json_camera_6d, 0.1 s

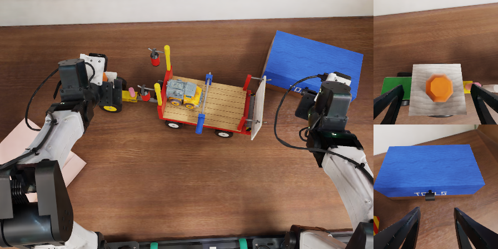R 349 -71 822, 30 -47 83, 93 35 -14, 45. L -235 -116 878, 8 -40 91, 99 10 -4, 90. Camera 898, 0 -36 -93
{"right": {"position": [0.349, -0.071, 0.822], "rotation": [0.226, -0.814, -0.535, 0.928, 0.347, -0.136], "gripper": 0.045}, "left": {"position": [-0.235, -0.116, 0.878], "rotation": [0.078, -0.911, -0.405, 0.994, 0.103, -0.041], "gripper": 0.090}}

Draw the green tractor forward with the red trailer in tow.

{"right": {"position": [0.339, -0.087, 0.801], "rotation": [0.200, -0.806, -0.557, 0.943, 0.312, -0.113], "gripper": 0.046}, "left": {"position": [-0.235, -0.115, 0.879], "rotation": [0.077, -0.911, -0.405, 0.994, 0.102, -0.041], "gripper": 0.090}}
